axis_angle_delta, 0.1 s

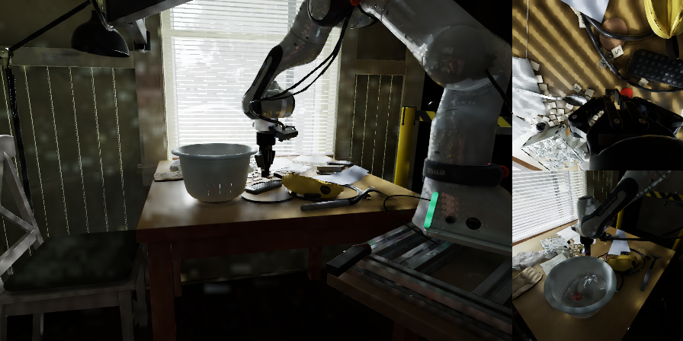R 680 -62 31, 1 -1 -100, -40 92 -1, 19. Camera -257 727 322, 76 -61 -22, -62 -78 1

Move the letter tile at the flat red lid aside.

position: 0.0 -1.0 -1.7; rotation: 0.25 0.95 0.20 1.0; gripper: 0.0
